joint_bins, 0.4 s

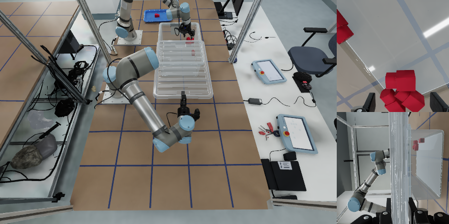R joints 37 -45 66 -21 -52 -90, 511 -561 231, 2 100 0, 0 0 -100, 23. L joints -95 -113 -105 -41 101 118, 615 233 92, 20 17 -97, -83 54 -8, 76. Camera 424 -1124 1007, -1 48 -87, 100 0 -1

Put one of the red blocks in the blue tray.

128 128 128 128 128 128 1 131 112 124 150 127 132 220
